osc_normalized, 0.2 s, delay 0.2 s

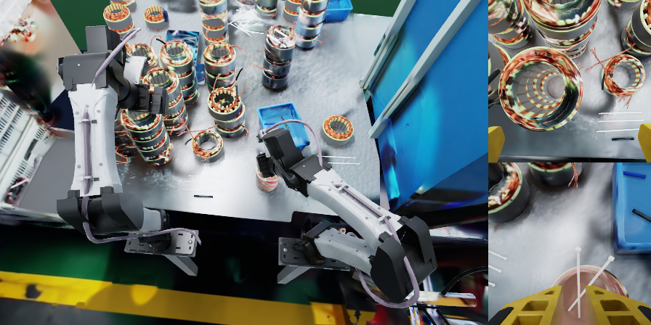R 240 -65 146, 57 29 -77, 42 -91 -3, 14. L 278 273 318, 47 1 -88, 1 -100 -1, 94. Camera -177 -14 878, 48 2 -88, 8 -100 2

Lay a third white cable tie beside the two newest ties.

[0.078, 0.033, -0.029, -0.043, 0.048, -0.009, 0.70, 0.000, 0.000, 0.000, 0.000, 0.000, 0.000, -1.00]
